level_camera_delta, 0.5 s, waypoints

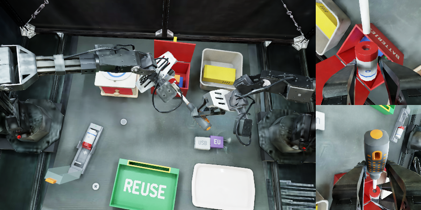R 135 710 199, -62 76 -20, -75 -65 -13, 29. L 48 770 343, 46 88 13, -71 46 -53, 32. Camera 923, 1 95 30, 100 -1 0

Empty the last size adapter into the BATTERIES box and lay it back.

R500500500500500500486 L502494500500499498487
